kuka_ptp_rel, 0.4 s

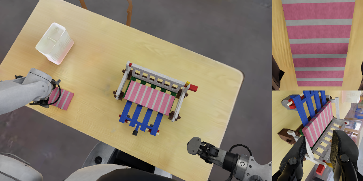R joints -23 1 3 -126 -125 -6 -45, 249 -148 226, 0 87 -50, 17 49 85, 35. L joints 103 -9 -70 -108 -106 47 45, 227 500 35, -1 26 -96, 100 3 0, 114. Camera 204 42 920, 22 9 -97, 39 -92 0

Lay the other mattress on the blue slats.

R: GRIP(35.7)
L: PTP_REL {A1 -6.82, A2 -2.98, A3 8.21, A4 4.56, A5 4.73, A6 -0.45, A7 -3.25}
L: GRIP(114.8)
